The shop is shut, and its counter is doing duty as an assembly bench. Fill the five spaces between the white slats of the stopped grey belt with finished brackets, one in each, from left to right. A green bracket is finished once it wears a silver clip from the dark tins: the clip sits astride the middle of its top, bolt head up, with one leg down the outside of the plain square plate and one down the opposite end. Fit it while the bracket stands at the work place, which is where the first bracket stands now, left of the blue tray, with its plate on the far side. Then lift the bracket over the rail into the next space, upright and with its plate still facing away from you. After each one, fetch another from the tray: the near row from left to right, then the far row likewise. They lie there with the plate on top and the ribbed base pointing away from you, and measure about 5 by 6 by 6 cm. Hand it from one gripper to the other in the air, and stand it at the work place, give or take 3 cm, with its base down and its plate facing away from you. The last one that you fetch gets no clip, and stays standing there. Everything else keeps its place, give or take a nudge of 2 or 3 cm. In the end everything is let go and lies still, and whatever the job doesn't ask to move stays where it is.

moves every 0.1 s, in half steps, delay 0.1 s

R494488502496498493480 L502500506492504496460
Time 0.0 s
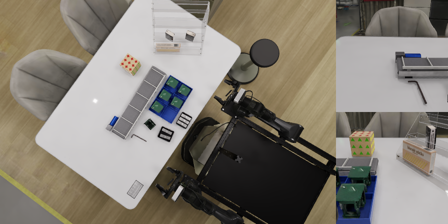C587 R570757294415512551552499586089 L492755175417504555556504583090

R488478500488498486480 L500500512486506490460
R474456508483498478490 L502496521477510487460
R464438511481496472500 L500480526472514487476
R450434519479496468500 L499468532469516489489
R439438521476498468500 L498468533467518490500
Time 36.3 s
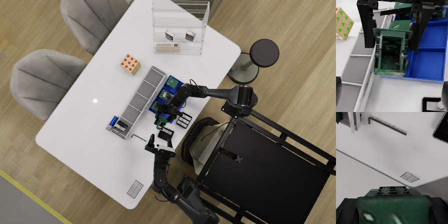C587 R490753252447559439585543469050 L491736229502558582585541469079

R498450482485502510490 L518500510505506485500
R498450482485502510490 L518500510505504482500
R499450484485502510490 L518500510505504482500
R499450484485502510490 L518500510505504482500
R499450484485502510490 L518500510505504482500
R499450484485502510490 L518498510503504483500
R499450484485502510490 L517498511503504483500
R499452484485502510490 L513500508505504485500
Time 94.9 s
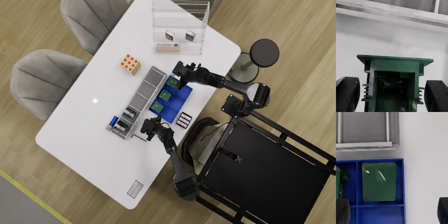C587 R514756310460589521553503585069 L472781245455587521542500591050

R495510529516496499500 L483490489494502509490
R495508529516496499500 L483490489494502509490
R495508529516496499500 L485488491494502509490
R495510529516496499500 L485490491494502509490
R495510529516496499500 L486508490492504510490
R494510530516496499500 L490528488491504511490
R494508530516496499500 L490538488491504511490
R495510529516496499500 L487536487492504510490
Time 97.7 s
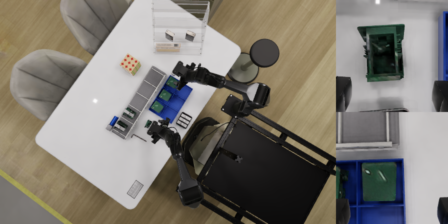C587 R514756310460589521553503585069 L483776241458587525556502583063

R495508529516496499500 L537500497489550505500
R494508530516496499500 L536500500489552505500
R494510530516496499500 L537500502492552506500
R495508529516496499500 L539500501492550506500
R495508529516496499500 L540500502492550506500
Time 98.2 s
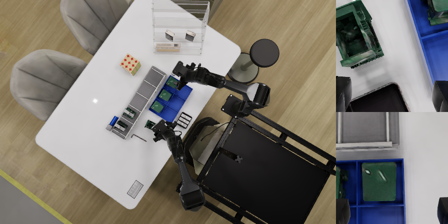C587 R514756310460589521553503585069 L491777241470589533579505561063

R494508530516496499500 L540500502491550504468
R494510530516496499500 L542502501492550503468
R495508529516496499500 L544504497491550501482
R495510529516496499500 L544504495488550500500
R494510530516496499500 L543504496488552500500
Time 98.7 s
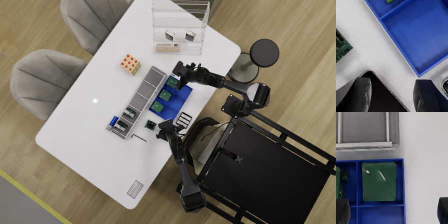C587 R514756310460589521553503585069 L500778242483592536595505531032

R495510529516496499500 L546504496490550499500
R495508529516496499500 L545504499490550499500
R494508530516496499500 L546504501492550498500
R494510530516496499500 L546504501491550497500
R495508529516496499500 L546506501489550498500
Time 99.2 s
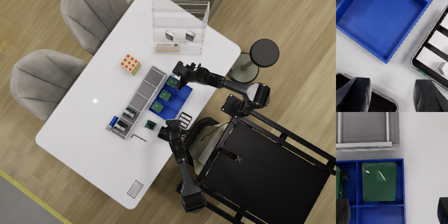C587 R514756310460589521553503585069 L508779241497594535600504498032

R495508529516496499500 L548506500489550498500
R494510530516496499500 L545508499489546498500
R494510530516496499500 L535506499491534497500
R495508529516496499500 L531506496492528496500
R495508529516496499500 L528504496492526496500
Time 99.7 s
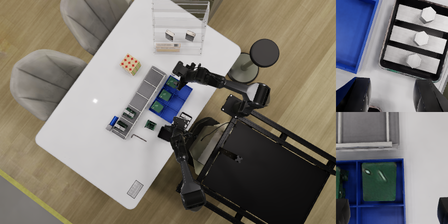C587 R514756310460589521553503585069 L516779242508595530595502469032

R495510529516496499500 L528504496492524496500
R494510530516496499500 L528504496492524496500
R494510530516496499500 L527504494492522496500
R494508530516496499500 L527504494492522496500
R495508529516496499500 L524504493492520496500
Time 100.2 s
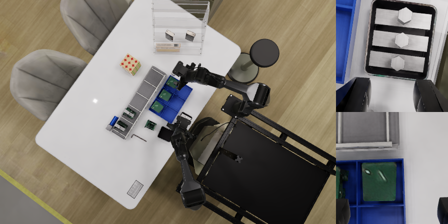C587 R514756310460589521553503585069 L519779242514595527589500455032

R495510529516496499500 L520504494492514496500
R494510530516496499500 L514504493493508497500
R494508530516496499500 L513504494493504497500
R495508529516496499500 L512504492493502497500
R495510529516496499500 L510502493493502497500
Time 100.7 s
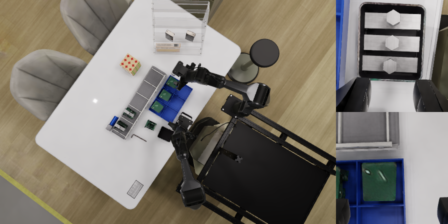C587 R514756310460589521553503585069 L521780242516595526586500449032

R495510529516496499500 L510502493493502497500
R494508530516496499500 L509504492493502497500
R495510529516496499500 L509504492493502497500
R495510529516496499500 L507504493493502497500
R494510530516496499500 L507504493493502497500
R495510529516496499500 L509504492493502497500
R495508529516496499500 L507504493493502497500
R495508529516496499500 L509504492493502497500
R494510530516496499500 L507524500495500496500
R495510529516496499500 L507544510498498497500
R495510529516496499500 L509554513
R494510530516496499500 L512558511
R494510530516496499500 L515550505
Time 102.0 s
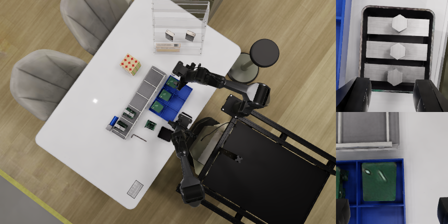C587 R514756310460589521553503585069 L521785245515595527587500451032

R495508529516496499500 L517542503
R495508529516496499500 L513528498
R495510529516496499500 L511516495
R494510530516496499500 L511510491496502498473
R494510530516496499500 L511508491496502498473
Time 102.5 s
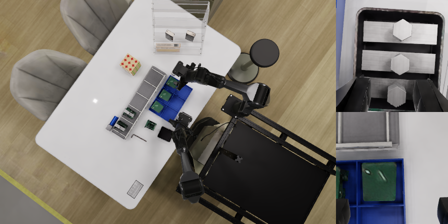C587 R514756310460589521553503585069 L522790247515595527587500451026

R495508529516496499500 L511508491496502498487
R495508529516496499500 L511506491496502498493
R494510530516496499500 L509506489496502498493
R494510530516496499500 L509506489496502498493
R495508529516496499500 L509476489
R495508529516496499500 L508446490
R494510530516496499500 L504408488
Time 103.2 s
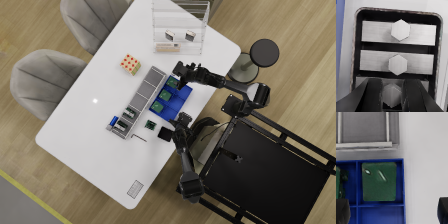C587 R514756310460589521553503585069 L522789246516595527587500451013

R494510530516496499500 L496380491497502502490
R495510529516496499500 L468398485499500506490
R495508529516496499500 L442428478497498507490
R494508530516496499500 L429454475498496508490
R494510530516496499500 L420474476499496510490
